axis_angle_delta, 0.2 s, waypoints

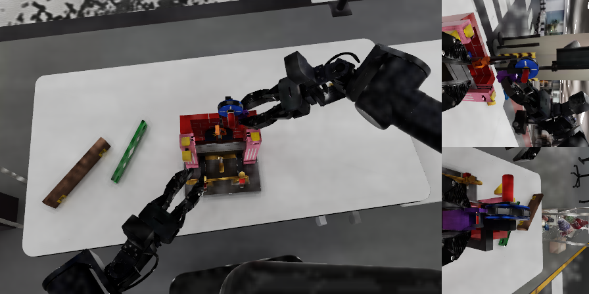R 474 -65 234, 10 82 -57, 99 -11 1, 26. L 342 81 227, 71 -69 -17, -70 -72 -1, 22. Camera 141 58 925, 35 -7 -93, -19 -98 0

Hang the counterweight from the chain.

right position: 0.2 0.0 -0.1; rotation: -0.10 0.87 0.47 0.2; gripper: 0.0
left position: 0.0 0.0 0.0; gripper: 2.2
